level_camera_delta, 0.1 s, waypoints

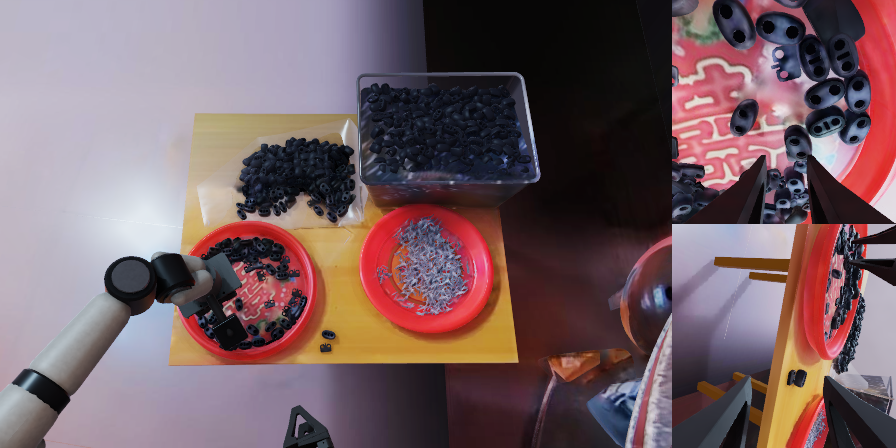R -60 924 24, -32 53 79, -19 -85 49, 45. L -213 946 227, 1 100 1, -85 1 -53, 25. Camera 980, -1 93 36, 100 1 0

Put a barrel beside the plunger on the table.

R500500500501500500499 L498511494498499501501
